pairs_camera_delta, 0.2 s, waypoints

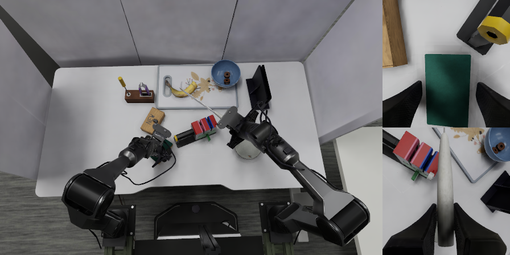R 156 -3 837, -16 -11 98, 59 -81 0, 19. L -128 88 982, 15 10 98, 83 53 -18, 70. Camera 998, 0 -30 -95

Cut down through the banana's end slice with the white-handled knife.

R: position x=+3 y=-63 z=+36 rotation rx=-10.2 ry=-3.4 rz=+3.8 grip=-19 | L: position x=+5 y=-31 z=-39 rotation rx=+0.4 ry=-0.2 rz=+0.1 grip=-18
